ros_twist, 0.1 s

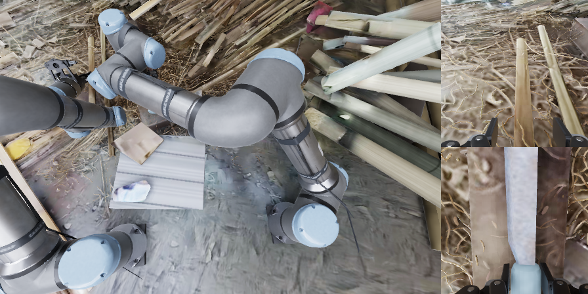R 619 213 79, 0 0 -100, 25 -97 0, 35. L 740 500 63, 84 10 -54, 13 -99 0, 60. Camera 75 -1 765, 33 -11 -94, -13 -99 7

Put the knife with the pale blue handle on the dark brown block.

right_twist: {linear: {x: -0.001, y: -0.001, z: 0.004}, angular: {x: 0.00, y: 0.00, z: 0.00}}
right_gripper: {position: 0.000}
left_twist: {linear: {x: 0.000, y: 0.000, z: 0.000}, angular: {x: 0.00, y: 0.00, z: 0.00}}
left_gripper: {position: 0.060}
